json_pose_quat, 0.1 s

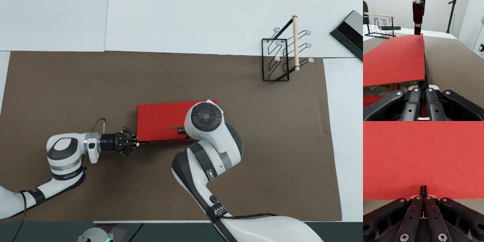R 526 -54 143, 1 0 -100, 7 -100 0, 0. L 485 157 97, 6 -98 -17, -99 -7 9, 4. Camera 458 11 882, 15 -2 -99, 1 -100 2
{"right": {"position": [0.526, -0.054, 0.143], "rotation": [0.001, -0.999, -0.034, -0.003], "gripper": 0.000}, "left": {"position": [0.485, 0.157, 0.097], "rotation": [0.465, 0.579, -0.498, 0.449], "gripper": 0.004}}

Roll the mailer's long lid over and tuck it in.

{"right": {"position": [0.524, -0.055, 0.142], "rotation": [0.001, -0.999, -0.036, -0.001]}, "left": {"rotation": [0.463, 0.580, -0.498, 0.449], "gripper": 0.000}}
